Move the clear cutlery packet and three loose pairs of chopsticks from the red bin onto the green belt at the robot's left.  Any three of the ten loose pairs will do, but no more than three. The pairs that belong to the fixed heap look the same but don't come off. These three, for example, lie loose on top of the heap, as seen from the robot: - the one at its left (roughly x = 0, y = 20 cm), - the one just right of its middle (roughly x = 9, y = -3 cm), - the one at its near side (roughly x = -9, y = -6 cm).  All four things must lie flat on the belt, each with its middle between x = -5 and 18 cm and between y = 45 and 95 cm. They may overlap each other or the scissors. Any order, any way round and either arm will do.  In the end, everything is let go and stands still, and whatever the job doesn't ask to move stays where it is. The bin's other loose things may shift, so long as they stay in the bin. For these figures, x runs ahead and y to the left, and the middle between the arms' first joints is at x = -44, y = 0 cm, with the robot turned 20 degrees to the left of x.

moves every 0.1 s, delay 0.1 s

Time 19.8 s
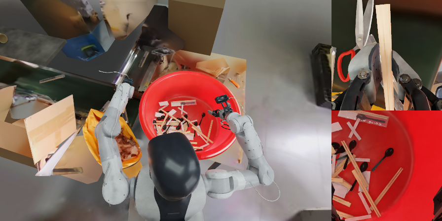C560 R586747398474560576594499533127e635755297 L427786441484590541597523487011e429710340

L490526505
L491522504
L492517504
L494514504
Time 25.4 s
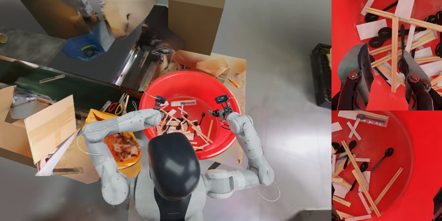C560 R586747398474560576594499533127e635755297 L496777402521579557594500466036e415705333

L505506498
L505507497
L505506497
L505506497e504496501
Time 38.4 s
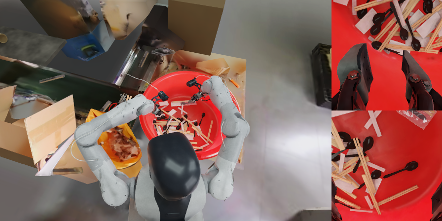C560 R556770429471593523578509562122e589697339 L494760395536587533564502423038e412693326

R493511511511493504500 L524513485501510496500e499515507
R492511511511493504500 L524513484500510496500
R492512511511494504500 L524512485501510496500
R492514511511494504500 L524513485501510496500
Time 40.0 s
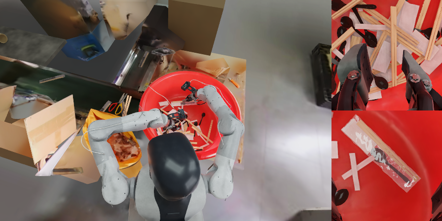C560 R544786448454576546564493577122e588710346 L525778377559579517528500404038e419707335

R497504504 L506505497e502508503
R497504504 L508505495
R497504503 L507504496
R497503503 L506503496
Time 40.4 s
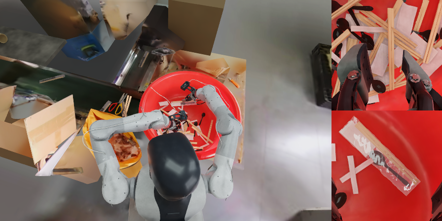C560 R543787449454576546564493576122e587712347 L527780376559579517528500404038e420709337

R497503502 L506503496
R497503502 L506503496
R498503502 L505503497
R498502501 L503502498
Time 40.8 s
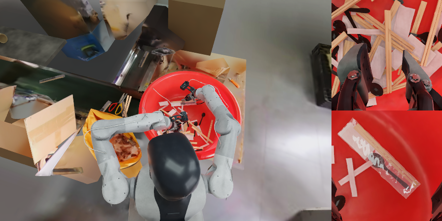C560 R542788450454576546564493576122e586714347 L529782375559579517528500404038e421709337

L502501499
hold
hold
hold
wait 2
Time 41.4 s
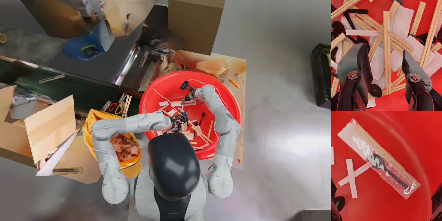C560 R542788450454576545564493577122e585715348 L530782374559579517527500404038e422710337

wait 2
R499509502 L495509498501500504500
R497518504500500501500 L491518496502500508500
R495525504500500502500 L489524494501499512500
R496526504501500502500 L489524494501499513500
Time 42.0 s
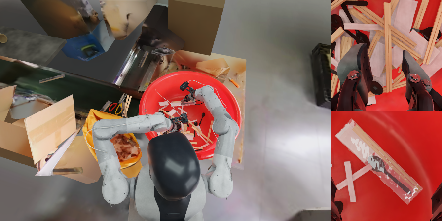C560 R541792451453576546564494576122e584718349 L527787374553583518528503404038e424709338

R497527504 L489524495502499513494
R497527504501499501500 L489525497502499513494
R497527503 L491526497502499514495e519507506
R498527503501500502500 L492526499502499514500e521509506
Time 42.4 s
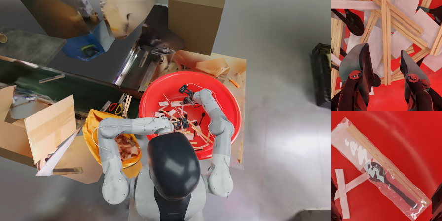C560 R539803453451574546564494577122e581726351 L523797372536591521529511405033e431709340

R499526502 L496525498501499512500
R500525502 L496524500502499513500
R499520501501500501500 L497521500501499512500
R499517501e500519499 L498517501501499510500
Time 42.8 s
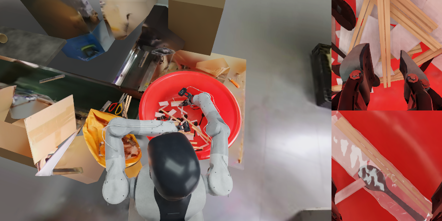C560 R538812454450573547564495577122e578735352 L521807371518595523527518405032e440712342

R501513500e500516499 L499513502501499506500
R501509501 L499510501
R502505501 L499505501500500500468
R501504499 L499501501500500500468
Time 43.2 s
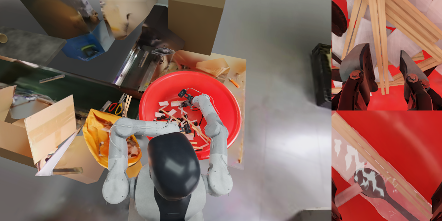C560 R538816455449571548564494577122e578740351 L521811371512596524526521406026e446713343

R500504499 L499499501500499500481
R500504499 L500500498499500500489
R501504498 L499488498499500500490
R501504498 L498476499499500500490
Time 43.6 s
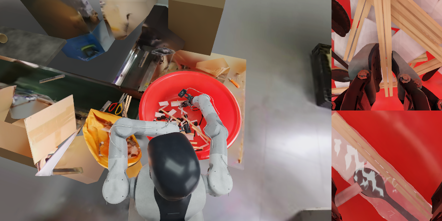C560 R538816455449572548564494577122e578740351 L520811372511596525527521406012e445713343

R500504499 L496466502
R500504499 L493463506e483488496
R501504498 L493464507e483490496
R501504498 L497477504
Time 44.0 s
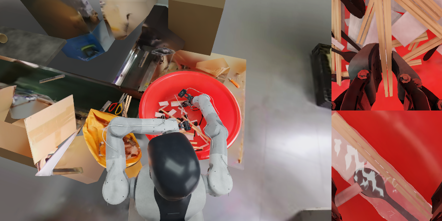C560 R538816455449572548564494577122e578740351 L518799373511596524527520406012e441708342

R500504499 L495483505
R501504498 L491484505
R501504498 L491483507
R500504499 L494486504
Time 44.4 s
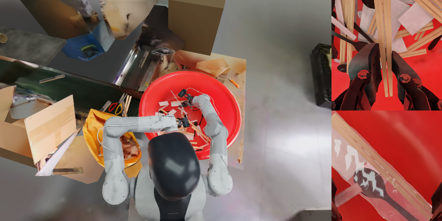C560 R538816455449571548564494577122e578740351 L515792375511596524527520406012e438705341

R501504498 L495489503
R501504498 L496490503
R501504499 L496492502
R501504498 L497492502
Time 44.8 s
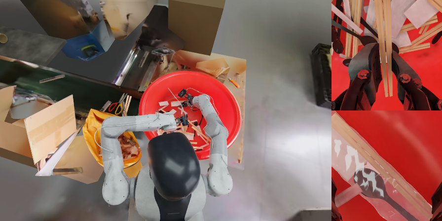C560 R538816455449571548564494577122e578740351 L513788376512596524527520406012e435703340

R501504498 L497493502
R501504498 L497493502
R501504498 L496493502
R501504498 L498495501
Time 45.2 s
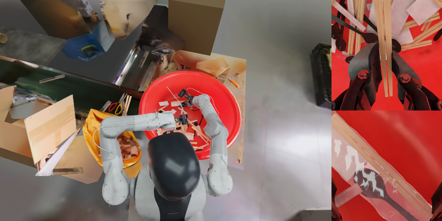C560 R538816455449571548564494577122e578740351 L512786377512596524527520406012e434702339

R501504498 L499497500
R501504498
R501504498
R501504498
R501504498
R501504498
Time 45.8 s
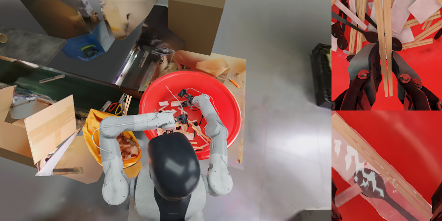C560 R538816455449571548564494577122e578740351 L512786377512596524527520406012e434702339

R501504498
R501504498
R501504498
R501504498
R501504498
R501504498
R503502495500497500480 L493487504
R506500492500494500480 L486475509500498500490
R508499491500493499486 L486472511
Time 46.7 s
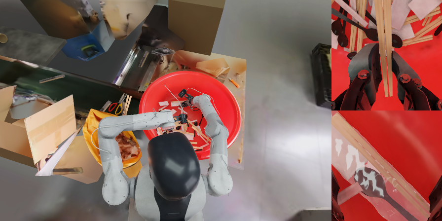C560 R538815454447571547562494578111e579739351 L510782378511597523527520406012e432701338

R508501491500494498478 L486472511500496499490
R508500492500495498480 L484470512500495499490
R508500492500494499487 L483467515500494499490
R506501494500496499500 L489477510500496499490
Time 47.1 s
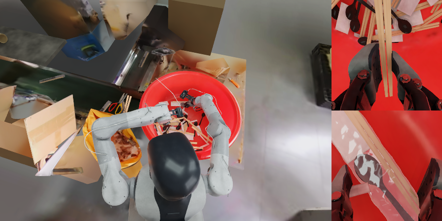C560 R541814451444571542554493584085e581738351 L503771381510597523532519407012e427696335

R507500495501497499481 L488478511501496499490
R508500493501495499481 L483475511500495499490
R509500492501494499488 L480469515500493499490e493483489
R507500495501496498500 L486478511500495499490e498483490
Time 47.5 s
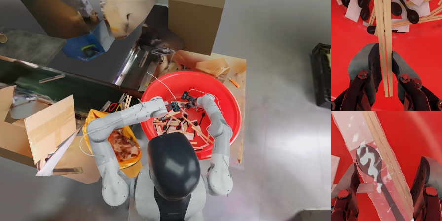C560 R542814449442571540548491587067e583737351 L497761385510597523538518409012e424693332

R507500495502496498481 L483480514501495500490
R507499494503495498481 L478479515500494500490
R509499494503494498487 L475475518500493500490
R506500496502496499500 L483483512500495499490
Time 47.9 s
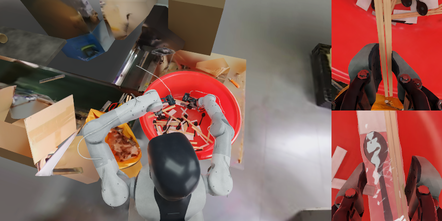C560 R544814446441571538542487590049e585735350 L490752389509597523544517412012e422688329

R504500498501499500460 L484487512500494499490e500487491
R503500499500500500460 L480486513499492499490e501485491
R503500500500500499460 L474485519500490500490
R503500501500500499460 L474489518500490499490
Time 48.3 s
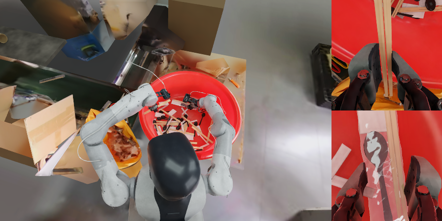C560 R545814446440571537539486591048e586734350 L483746394508597523553515416012e421685326

R502493500500500500460 L473493517499489499490
R501487499e510490497 L473495517499489499490e501494496
R500478496e516482495 L473498517499490499490e502494496
R498472495 L471499518500490500490
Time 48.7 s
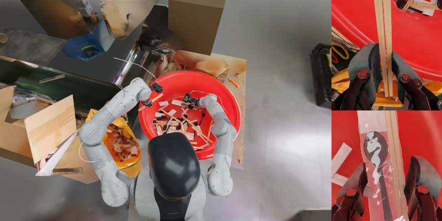C560 R546811445440572536539486591048e588731349 L473743400507597522564513424012e420684325

R496468489501499500490 L473502518499490500490
R496468484501498500490 L473504517499490499490
R495469478500497500490 L473506516499490499490
R496471475500496500490 L474507516499490499490e504501502
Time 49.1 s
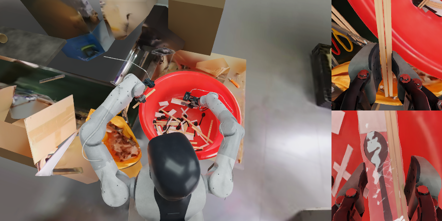C560 R544800440440571536538486592048e595721346 L462744406505597522573512433012e420684325

R497482484e517486488 L483506510499493499490e506496501
R497484483501498500490e518489487 L482506511499493501490
R494481476501497500490 L478508514499492500490
R493478475501496500490 L475512516499490499490
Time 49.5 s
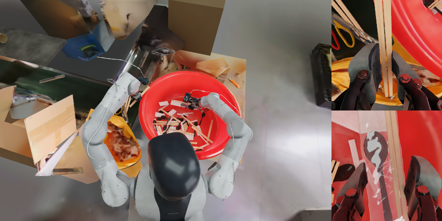C560 R543792431439572533534486593048e602714341 L455746411504598521580510441012e421685326

R495481478501496500490 L475514515499490499490
R497486481500497500490 L476516514499490500490
R497488483500497500490 L477518514498490500490
R497489484501497500490 L479520513498490499490
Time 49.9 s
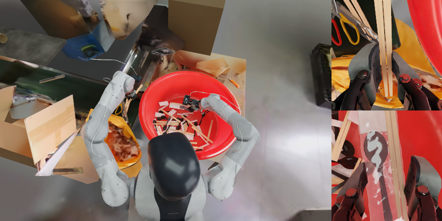C560 R540786423437571530529485595048e607708336 L445751416502598520588508452012e422689329

R498490484501496500490e512498489 L479521513499490499490e507510508
R498490484500496500490e512499490 L481524511499490499490e507510508
R496488484500497500490 L480525511499490501490
R495488484501497500490 L484528509499490500490
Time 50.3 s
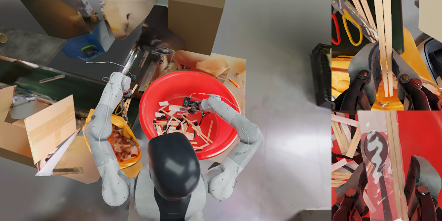C560 R539782416436572527524485596048e611706332 L438759421502598519593505465012e424694332

R496488484501496500490 L488529508499490499490
R497490484501496500490 L490530505498490499490
R497490484501497500490 L492530505498490500490
R497490483500497499490 L494531504499491500490
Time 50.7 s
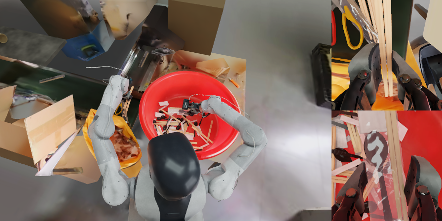C560 R537778410435571525519484597048e613704328 L433770423501599517598503478012e424700336

R497490483500496499490 L495532503499492500490
R497489483501496500490e510501490 L496532501499495500490
R497490484501497500490e511503490 L497532502
R495488483501496501490 L497532501
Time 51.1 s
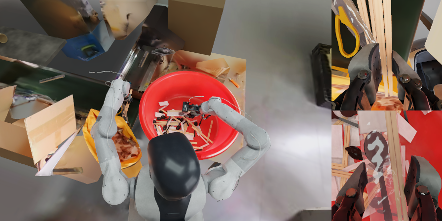C560 R536775403434572522514484598048e616703325 L432782424500599516599502487012e425707338

R495487483501496501490 L497532501
R495484480500496500490 L496528501
R494480476500496500490 L496525502
R495478478 L496520502
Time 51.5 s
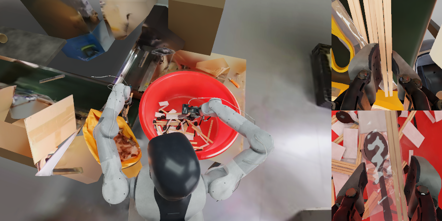C560 R534769395433572518508484598048e619702320 L431793425500599516599502487012e426713339

R496479480501498500490 L496517502
R498487489 L497509501500500501514
R500495497e504504497 L498504501500500501514
Re503505500 L499487501501500500511
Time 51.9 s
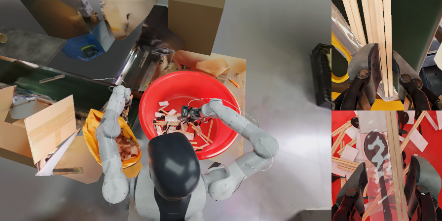C560 R533763389433572517506483598048e621700316 L430798425500599515599502487017e427716340

L499474500
L500464499
L502464498
L503467498
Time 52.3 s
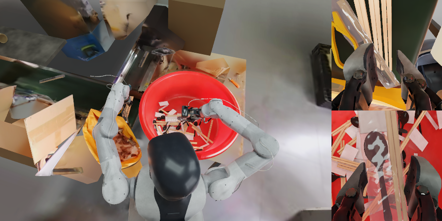C560 R533763389433572517506483598048e622701316 L430788424500599516599502487023e425710339

L501478499
L501483498
L501484496
L502484497
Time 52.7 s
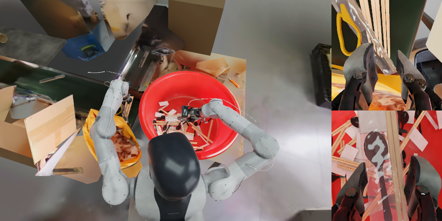C560 R533763389433572517506483598048e622701316 L431779423500599516599502487023e424705337

L502487498
L501490498
L501492499
L501493499
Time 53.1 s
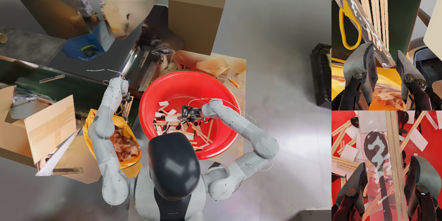C560 R533763389433572517506483598048e622701316 L431774422500599516599502487023e423702336

L501494499
L500494499
L500494499
L500495500
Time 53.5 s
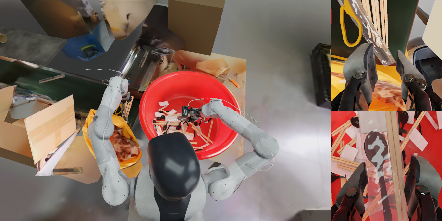C560 R533763389433572517506483598048e622701316 L432772422500599516599502487023e423700335

L500498500
hold
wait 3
L507485497501502500500
L515470494502504499500
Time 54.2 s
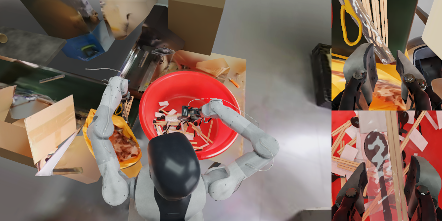C560 R533763389433572517506483598048e622701316 L432770421500599516599502487023e423699334

L525457490504509497500
L531453487505513496500
L534459485505514496500
L534468485506514496500
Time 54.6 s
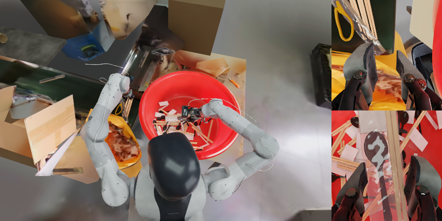C560 R533763389433572517506483598048e622701316 L442755417506598521597499474023e420690329

L531479486506514496500
L527485488505514496500
L525491488505514496500
L526493488506514496500
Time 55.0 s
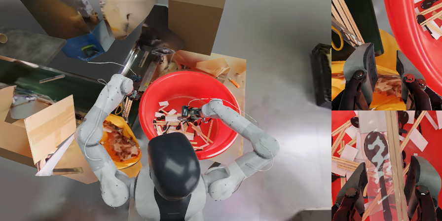C560 R533763389433572517506483598048e622701316 L454747412517595526589496455024e416685323

L527496487506514496512
L527498487505514496512
L527501487505514497517
L527502488505514497511
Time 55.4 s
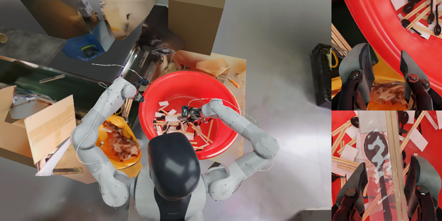C560 R533763389433572517506483598048e622701316 L465745408528591529579496438036e412684320

L527502487505515496516e490508499
L526503487505514496511e489510499
L528504486505514495516
L528504486505514495511
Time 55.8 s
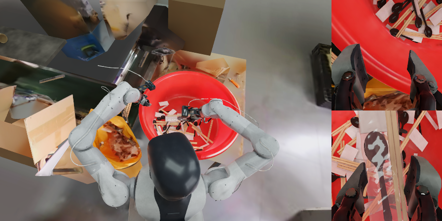C560 R533763389433572517506483598048e622701316 L476746403539587530564498423055e409686319

L527504487505514496516
L526504487505514496511
L527504486505514496507
L526504486505514496500
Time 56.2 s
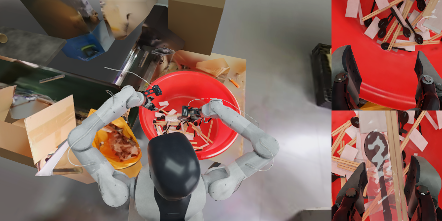C560 R533763389433572517506483598048e622701316 L487747399550582528547501412072e408688320

L527505486505514496500e498513507
L527506487505514496500e499515509
L528506486504514496500
L527507487504514496500
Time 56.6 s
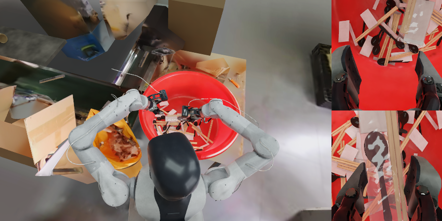C560 R533763389433572517506483598048e622701316 L498748394559577524529507405073e407692322

L516505492502508498500
L513506493502507498500
L516505492503508497500
L517507490503508498500
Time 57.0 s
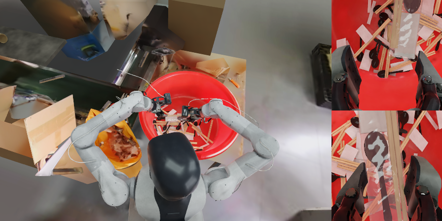C560 R533763389433572517506483598048e622701316 L505750391565573519517511402073e408694324

L510505494502505499500
L509504495500503499500e501508505
L509504496500503500500e502507505
L509504496
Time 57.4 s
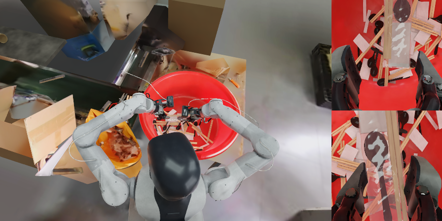C560 R533763389433572517506483598048e622701316 L509751388568572516510512401073e409696325

L507503497501502500500
L507503497
L508504496500502499500
L508504496
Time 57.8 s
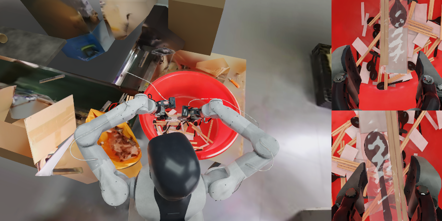C560 R533763389433572517506483598048e622701316 L512752387568571515508513401073e410697327

L504503498
L502501499
hold
hold
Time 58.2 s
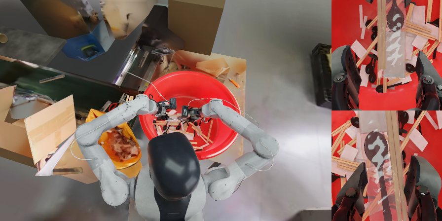C560 R533763389433572517506483598048e622701316 L513753387569571515507513401073e410698327

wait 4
L500509500
L500517499501501500500
L500522498
L499522499
L498519500
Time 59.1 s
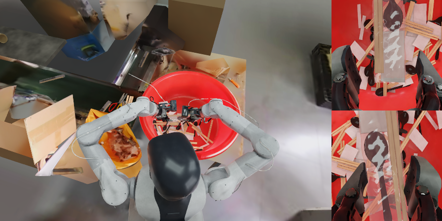C560 R533763389433572517506483598048e622701316 L514758387569571515506515401073e410700328

L499517499
L499514499499501500500
L499511499e499510503
L499506501500500501460
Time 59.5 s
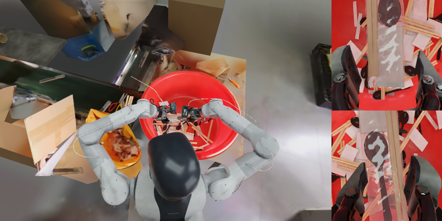C560 R533763389433572517506483598048e622701316 L514764386569571514505514401073e410702329

L499501502500499500460
L499499502500499500460
L499499500500500500460
R500500501500501500529 L499499500500500500460
